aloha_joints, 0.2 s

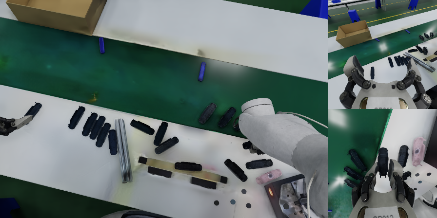R joints 32 -80 -75 -91 156 38 -23, 458 -258 43, 9 -25 -96, -93 -36 0, 27. L joints 108 -73 -145 -119 18 -50 -66, 357 440 249, 89 -37 -26, -39 -92 -1, 126. Camera 135 -21 975, 37 9 -92, 23 -97 0
[1.892, -1.267, -2.537, -2.074, 0.308, -0.873, -1.150, 1.00, 0.556, -1.389, -1.301, -1.582, 2.729, 0.668, -0.393, 0.22]

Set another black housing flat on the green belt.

[1.892, -1.267, -2.537, -2.074, 0.308, -0.873, -1.150, 1.00, 0.575, -1.387, -1.298, -1.591, 2.730, 0.674, -0.391, 0.10]
